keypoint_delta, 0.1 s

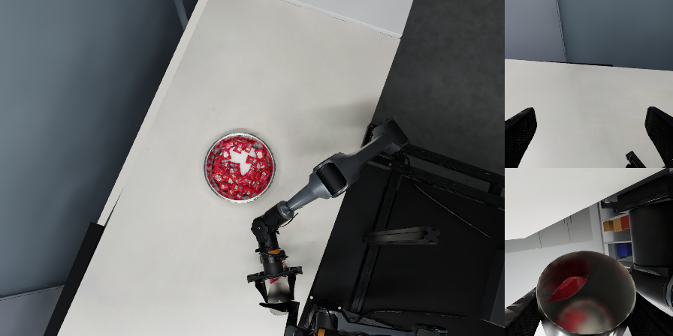R 87 1355 -147, 21 22 -95, 97 -18 17, 69. L 25 1124 -192, -90 37 21, 23 1 97, 100. Camera 1463, 0 98 17, 100 0 0

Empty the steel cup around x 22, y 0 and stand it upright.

R497501504511496501490501497 L500500500
